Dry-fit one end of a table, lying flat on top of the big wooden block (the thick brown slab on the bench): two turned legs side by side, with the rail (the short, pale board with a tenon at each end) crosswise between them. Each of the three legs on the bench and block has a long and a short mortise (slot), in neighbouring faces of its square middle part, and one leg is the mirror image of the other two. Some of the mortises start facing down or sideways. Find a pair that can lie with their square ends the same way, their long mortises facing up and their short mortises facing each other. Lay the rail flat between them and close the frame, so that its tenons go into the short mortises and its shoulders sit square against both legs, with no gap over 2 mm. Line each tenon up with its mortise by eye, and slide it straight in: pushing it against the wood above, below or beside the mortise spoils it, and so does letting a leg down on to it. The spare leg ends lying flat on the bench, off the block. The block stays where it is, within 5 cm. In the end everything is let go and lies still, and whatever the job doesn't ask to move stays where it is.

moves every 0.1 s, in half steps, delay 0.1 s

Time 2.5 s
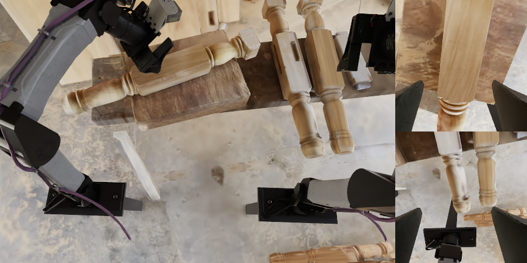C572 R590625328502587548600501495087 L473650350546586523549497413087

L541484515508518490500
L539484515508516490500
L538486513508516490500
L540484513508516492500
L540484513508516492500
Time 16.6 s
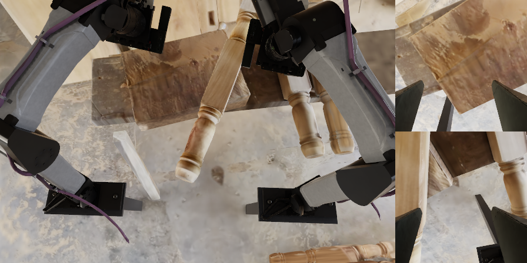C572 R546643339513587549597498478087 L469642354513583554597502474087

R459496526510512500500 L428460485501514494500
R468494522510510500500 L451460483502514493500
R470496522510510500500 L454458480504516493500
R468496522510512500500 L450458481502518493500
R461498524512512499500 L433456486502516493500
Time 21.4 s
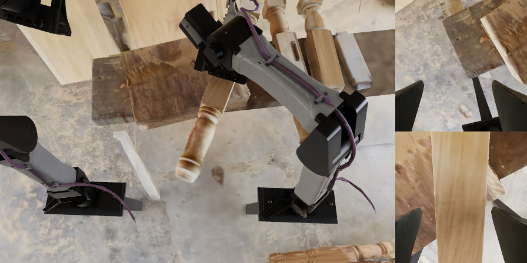C572 R521660346521583552594498466087 L418628356518585550595499468087

R512512491
R514516490
R516512488
R512508491
R511504493
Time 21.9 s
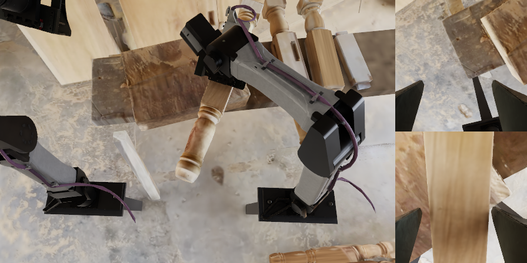C572 R521667346522583551594498465087 L418628356517585550595499468087

R509506496
R511510495
R511512495
R513514493
R513512493
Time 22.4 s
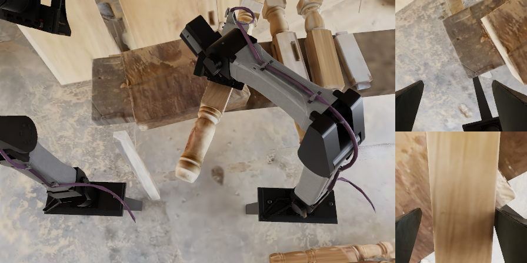C572 R520668347520583553594499465087 L417628356517585550595499469087

R515508492
R513506493
R515506492
R513506493
R513506493
R511502493
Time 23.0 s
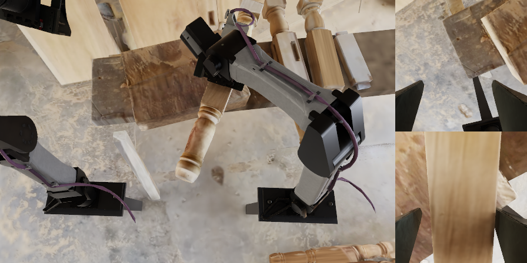C572 R520669347521583552594499465087 L417628356517585550595499469087

R509496496
R506492499
R502490501
R502492501
R500496502
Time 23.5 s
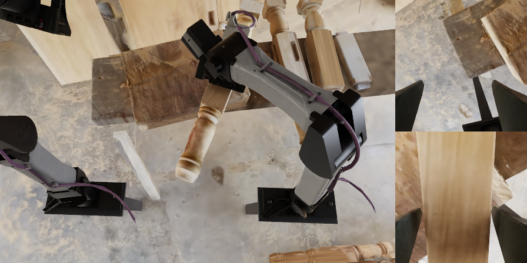C572 R522670346522583552593498464087 L417628356517585550595499469087

hold
hold
hold
R500502500500500500460
R500502500500500500460
R500500500500500500460
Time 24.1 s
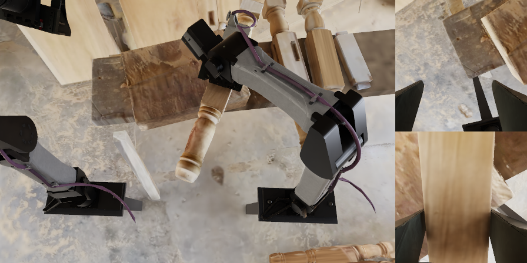C572 R522670346522582552593498464068 L417628356517585550595499469087

R498500500499500502460
R498500500498500500460
R498500499498500500460
R496472499
R498442500
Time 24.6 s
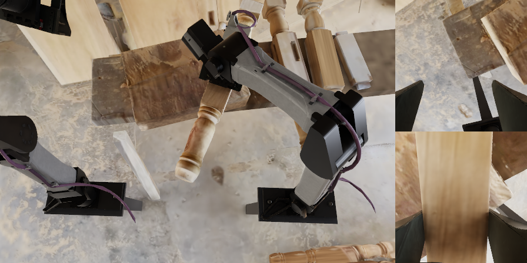C572 R522670346522582552593498464067 L417628356517585550595499469087

R493404506
R488370519510498506490
R485364532524500523490
R495366538535500535490
R513392528537500540490
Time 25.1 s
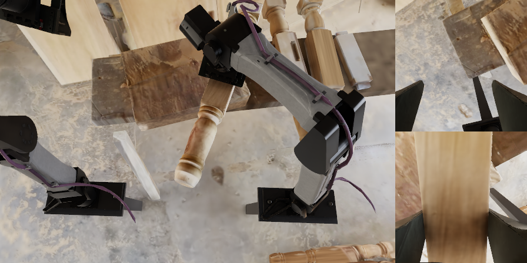C572 R521661342520587544594496465066 L417628356517585550595499469087

R527402518536500547490
R534412506537500549490
R531422501533498550490
R521428501531496550490
R513428501531494552490
